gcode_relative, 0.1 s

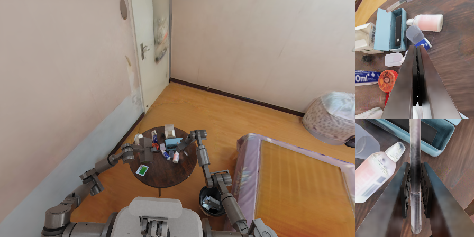R 688 -97 658, 27 16 -95, 65 -76 5, 10. L 590 92 747, 41 -52 -75, -91 -18 -37, 0. Camera -114 -56 1858, 69 1 -72, 5 -100 3

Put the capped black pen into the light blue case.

T1 G91 G1 X2.6 Y4.6 Z4.8 A-0.2 B-1.4 C3.7 S7.0
